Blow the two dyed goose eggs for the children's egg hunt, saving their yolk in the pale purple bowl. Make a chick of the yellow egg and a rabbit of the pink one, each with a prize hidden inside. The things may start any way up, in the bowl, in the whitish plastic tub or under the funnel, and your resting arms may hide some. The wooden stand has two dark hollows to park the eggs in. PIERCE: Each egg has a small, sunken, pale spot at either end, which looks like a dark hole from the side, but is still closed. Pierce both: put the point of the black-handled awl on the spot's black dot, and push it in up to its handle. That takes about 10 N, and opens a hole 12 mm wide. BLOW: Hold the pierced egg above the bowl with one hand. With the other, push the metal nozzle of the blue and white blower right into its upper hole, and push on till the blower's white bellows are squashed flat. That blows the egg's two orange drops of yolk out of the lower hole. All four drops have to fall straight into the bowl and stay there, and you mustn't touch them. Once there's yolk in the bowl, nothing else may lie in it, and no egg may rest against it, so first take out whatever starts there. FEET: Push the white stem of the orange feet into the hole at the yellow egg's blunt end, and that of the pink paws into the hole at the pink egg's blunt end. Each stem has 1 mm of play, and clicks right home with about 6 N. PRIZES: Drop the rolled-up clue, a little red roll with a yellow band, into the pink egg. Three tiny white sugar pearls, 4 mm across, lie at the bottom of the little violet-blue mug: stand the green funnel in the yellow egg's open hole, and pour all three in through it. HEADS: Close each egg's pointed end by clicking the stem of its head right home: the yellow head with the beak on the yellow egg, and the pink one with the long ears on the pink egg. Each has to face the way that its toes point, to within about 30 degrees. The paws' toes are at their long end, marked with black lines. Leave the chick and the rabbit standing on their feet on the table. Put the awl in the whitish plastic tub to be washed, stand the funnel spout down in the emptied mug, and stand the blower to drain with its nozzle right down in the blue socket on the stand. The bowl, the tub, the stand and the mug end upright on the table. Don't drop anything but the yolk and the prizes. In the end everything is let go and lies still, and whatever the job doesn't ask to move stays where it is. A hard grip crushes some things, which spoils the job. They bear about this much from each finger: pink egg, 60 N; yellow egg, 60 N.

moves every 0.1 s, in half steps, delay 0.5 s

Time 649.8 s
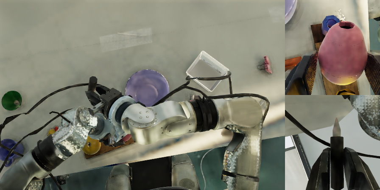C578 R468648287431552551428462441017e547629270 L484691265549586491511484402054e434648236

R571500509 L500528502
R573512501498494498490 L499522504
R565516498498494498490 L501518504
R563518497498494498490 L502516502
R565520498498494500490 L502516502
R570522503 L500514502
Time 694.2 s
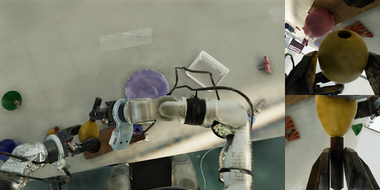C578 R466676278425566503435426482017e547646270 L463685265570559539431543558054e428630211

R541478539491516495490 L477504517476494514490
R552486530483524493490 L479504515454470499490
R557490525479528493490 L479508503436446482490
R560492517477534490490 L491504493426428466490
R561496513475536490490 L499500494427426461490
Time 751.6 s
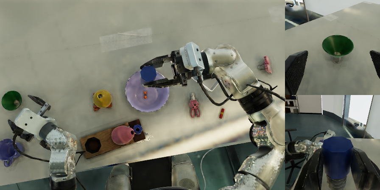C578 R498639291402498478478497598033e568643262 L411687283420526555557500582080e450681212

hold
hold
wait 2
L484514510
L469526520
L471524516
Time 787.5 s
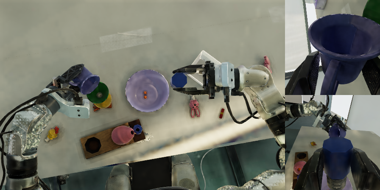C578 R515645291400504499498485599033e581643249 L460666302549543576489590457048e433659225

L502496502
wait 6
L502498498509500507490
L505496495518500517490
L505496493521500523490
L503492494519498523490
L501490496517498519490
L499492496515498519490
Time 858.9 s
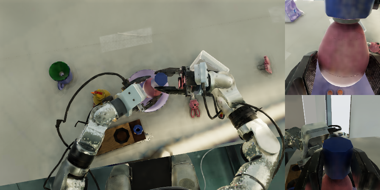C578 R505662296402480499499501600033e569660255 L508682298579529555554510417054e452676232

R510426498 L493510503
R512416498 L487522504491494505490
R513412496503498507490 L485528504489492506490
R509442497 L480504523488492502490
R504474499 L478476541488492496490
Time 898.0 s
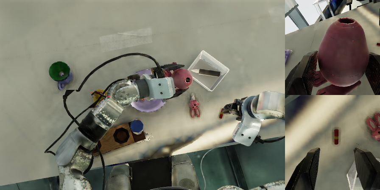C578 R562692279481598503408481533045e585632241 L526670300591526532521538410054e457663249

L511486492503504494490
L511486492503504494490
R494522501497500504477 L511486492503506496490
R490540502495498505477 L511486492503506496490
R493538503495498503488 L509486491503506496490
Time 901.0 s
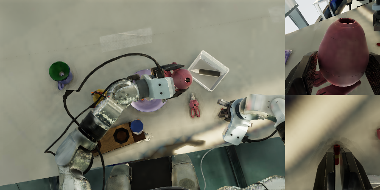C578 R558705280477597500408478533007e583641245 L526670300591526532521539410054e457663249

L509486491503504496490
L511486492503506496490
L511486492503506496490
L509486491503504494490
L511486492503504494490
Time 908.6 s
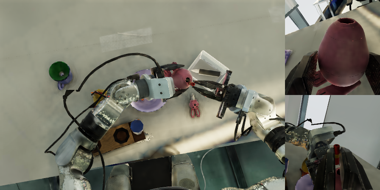C578 R527650291407473523530472591007e584646243 L526670300591526533521538410054e457663249

R500496500 L509486493503504496490
R500496500 L509486491503506496490
R502494500 L509488491503506496490
R502494500 L509486491503504496490
R502494500 L511484494503504494490
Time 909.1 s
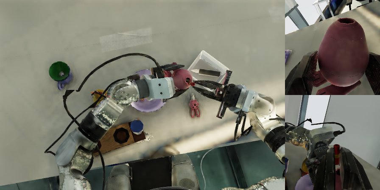C578 R527650291407473523530472591007e584646243 L527670300591526532521538410054e457663249

R500496500 L511486494503504494490
R500496500 L509486493503504496490
R502494500 L509486493503504496490
R502494502 L509486491503504496490
R502494500 L509486491503506496490
R500494500 L509484491503506496490
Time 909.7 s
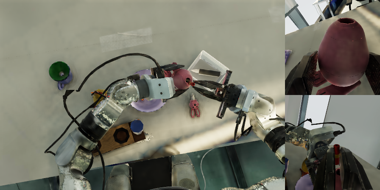C578 R527650291407473523530472591007e584646243 L527670300591526532521538410054e457663249

R500496500 L509486491503506496490
R502496500 L509484493503504494490
R502494500 L509484493503504494490
R502494500 L509486493503504494490
R502494500 L509486493503504494490
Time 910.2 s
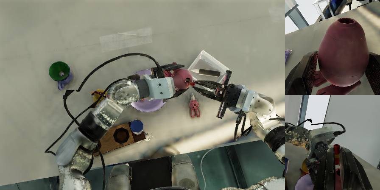C578 R527650291407473523530472591007e584646243 L527670300591526532521538410054e457663249

R500496500 L509486493503504496490
R500496500 L509486493503504496490
R502496500 L509488491503504496490
R502494502 L509486491503504496490
R502494502 L509486491503504496490
R502494500 L509488493503504496490
R502496500 L509488493503504496490
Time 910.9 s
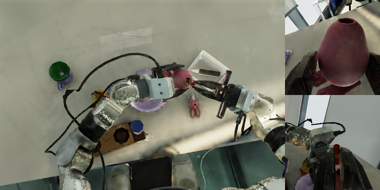C578 R527650291407473523530472591007e584646243 L527670300591526532521538410054e457663249

R503500505 L509488493503504496490
R505504509 L509486493503504496490
R506504511 L509486493503504496490
R506504511 L509488493503504496490
R506504511500502502495 L509488491503504496490
R505502509 L509488493503504496490
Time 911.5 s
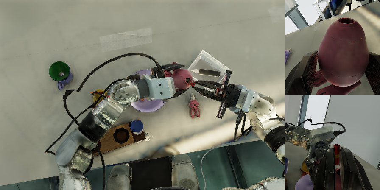C578 R527650291406473523530472591007e584647243 L527670300591526532521538410054e457663249

R503498507 L509488493503504496490
R503494505 L509488491503504496490
R503494505 L509488491503504496490
R504494503 L509488491503506496490
R502494502 L509488491503506496490
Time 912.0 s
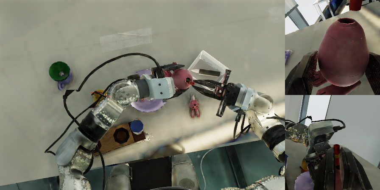C578 R528652292406473522530472591007e583649244 L527670300591526532521539410054e457663249

R502494502 L509488491503504496490
R502494502 L509486491503504496490
R502494502 L509486491503504496490
R502494502 L509490493503504496490
R502494502 L509488493503504496490
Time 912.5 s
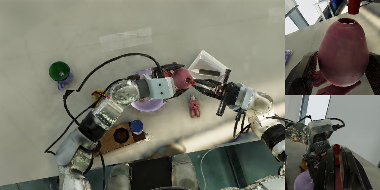C578 R528652292406473522530472591007e583649244 L527670300591526532521538410054e457663249

R502494502 L509488493503504496490
R502494502 L509488491503504496490
R502494502 L509488491503504496490
R502494502 L509488491503506496490
R502496500 L509488491503506496490
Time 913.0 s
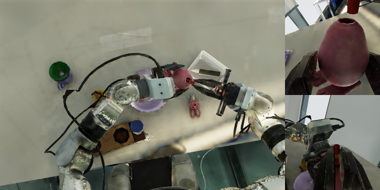C578 R528652292406473523530472591007e583649244 L527670300591526532521539410054e457663249

L509490493503504496490
L509488493503504496490
L509488491503504496490
L509488491503504496490
L509488491503504496490
L509488491503504496490
L509488491503506496490
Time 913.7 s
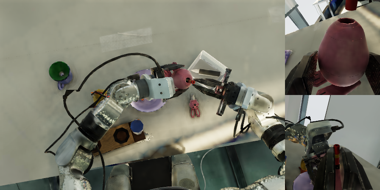C578 R528652292407472523530472591007e583649244 L527670300591526532521539410054e457663249

L507490493
L507492495
L507490495
L507490495
L509490495
L509490495
L507490495
L507490493
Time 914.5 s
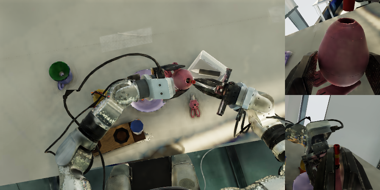C578 R528652292407472523530472591007e583649244 L527670300591525532520539410054e457663249

L507488493
L507488493
L507490495
L507490495
L507490495
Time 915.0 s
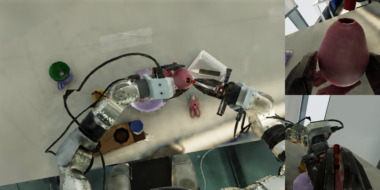C578 R528652292407472523530472591007e583649244 L527670300591525532520539410054e457663249

L507490495
L507490495
L507490495
L505492495
L505494497
L505494497
L502496498
L503496496
R498502502 L503496496
R498504502 L502496498
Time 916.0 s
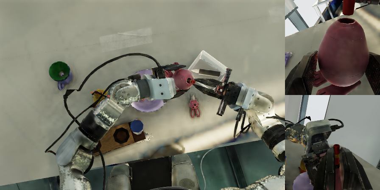C578 R528652293407472523531472591007e583649244 L527669300592525531520539410054e457663249

R496506501 L502496498
R495508503 L502496498
R495508503 L502496498
R496510501 L502496498
R494510501 L502498498
R494512501 L502498498
R493514503 L502498498
R495514503
R495510503
R496506501
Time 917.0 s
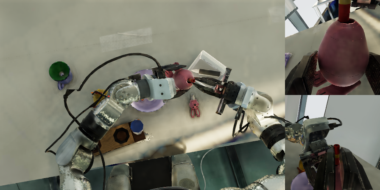C578 R528652293407471524532473591007e582650244 L527669300592525531520539410054e457663250

R496504499
R496504497
R496504499
R496502499
R496502499
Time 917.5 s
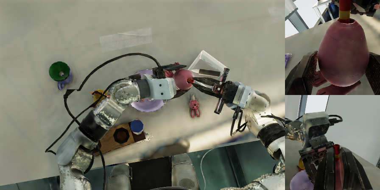C578 R527655294407472524531473591007e581652245 L528669300592524531520539410054e457663250

R494502499
R494502499
R496502499
R496502499
R496502497
R496502497
R494502499
R494502499
R496502497
R496502499
R496502499
R496502497
R496502497
R496502499
R496502499
R496502499
R496502499
R496502499
R496502497500498498521
R496502497500498498521
R496502497500498500514
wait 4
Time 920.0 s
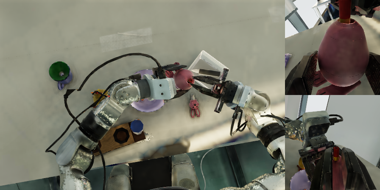C578 R527655294407472523531472591024e581652245 L528669299592524530519539410054e457663250

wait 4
R519496497
R538492492
R552482494503506496500
R551474498505510495500
R542472500512512490540
R538474504517516484540
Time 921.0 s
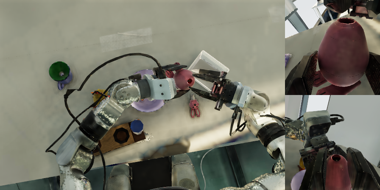C578 R527655293406473521529472592026e582651245 L528669299592524530519539410054e457663250

R534478505522518477526
R531482507522520473507
R529484507525518469500
R531484509525518469500
R531486511523518467500
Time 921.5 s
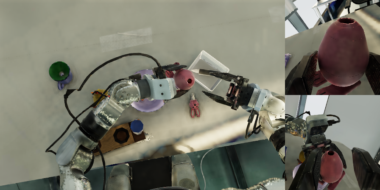C578 R537651293406478526532464588059e585645241 L528669299592524530519539410054e457663250

R531486511524516465500
R529488508524514463500
R525488508524514463500
R519492505524512463500
R514496502524510463500
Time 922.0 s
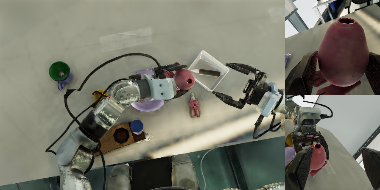C578 R543647294407494536532442575065e586637238 L528669299592524530519539410054e457663250

R508498499524506463500
R506500499522506461500
R506500499522504461500
R507500497520502461500
R506502499520500461500
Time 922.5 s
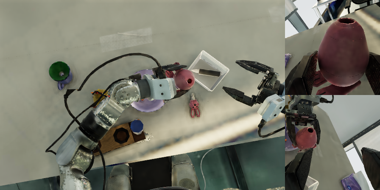C578 R548646295411513544519423561065e586629236 L528669299592524530519539410054e457663250

R506500499520500461500
R506502499518498460500
R506502499517498458500
R506500501516496460500
R508500501516494460500
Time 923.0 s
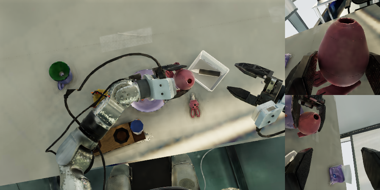C578 R549646294418531549494412547065e584622233 L528669299592524530519539410054e457663250

R508500499516492460500
R508500499515492458500
R508502499513490457500
R508500499512488459500
R506504499512486459500
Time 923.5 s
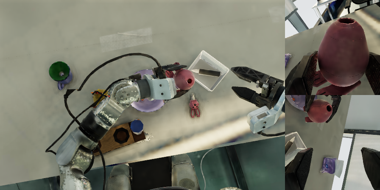C578 R549647293428548550465413534065e582617230 L528669299592524530519539410054e457663250

R503510496510484461500
R497532495508484461500
R493550493508484461500
R489568490506482462500
R487576490503482466500e509516507
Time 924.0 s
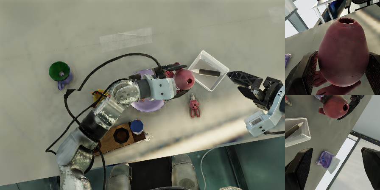C578 R550647292441564548436426520065e582615229 L528669299592524530519539410054e457663250

R491566495502488474500
R493568493502488476500
R493576491500488474500
R491570491500486476500
R491570493500486476500
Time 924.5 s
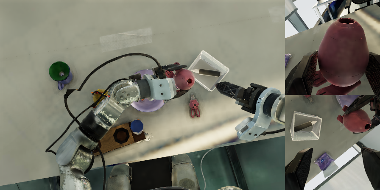C578 R547658289453577543416446505065e582617230 L528669299592524530519539410054e457663250

R493568493500486476500
R493566491499486478500
R501542496500492484500
R501536496500494486500
R501534496498494488500
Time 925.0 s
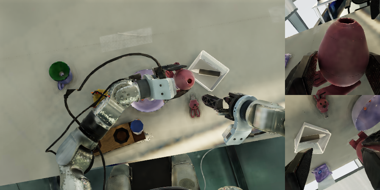C578 R544673287462584538408462494065e584622233 L528669299592524530519539410054e457663250

R497536493498494490500
R501530496498496490500
R503524496500496490500
R501520496499496492500
R501518496499496494500
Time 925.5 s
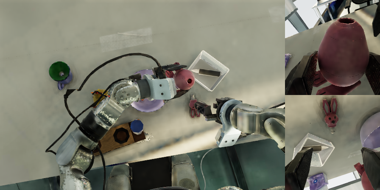C578 R541683285469589535405473485065e585629238 L528669299592524530519539410054e457663250

R499520496499496494500
R498518498499496494500
R500514498
R500506498
R502504500
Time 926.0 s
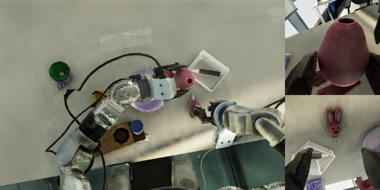C578 R541689284473591533404478482065e585633241 L528669299592524530519539410054e457663250

hold
hold
hold
hold
R497518506508502501479
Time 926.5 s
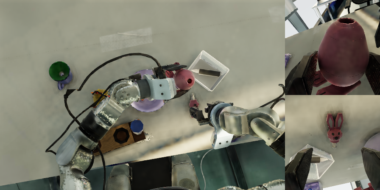C578 R541691284475591532404481480065e585635242 L528669299592524530519539410054e457663250

R492536511514504502479
R488540514514502502488
R487534518512502502500
R494520513506502501500
R500520510
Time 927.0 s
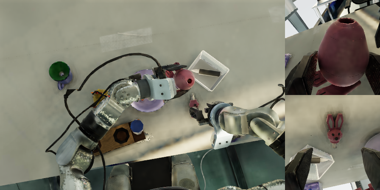C578 R541692284475591533404481480057e585637242 L528669299592524530519539410054e457663250

R501520508
R497520508
R499512506
R497510506
R497512508
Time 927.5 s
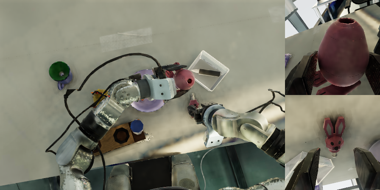C578 R538699287475588539404481480045e584643243 L528669299592524530519539410054e457663250

R495514507
R497514508
R497508506
R499504504
hold
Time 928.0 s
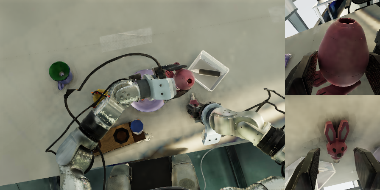C578 R538702288475588539404481481045e583645244 L528669299592524530519539410054e457663250

R496498499502498500460
R496498499502498500460
R496498499502498500471
R496498499500498500472
R496498497500498500472
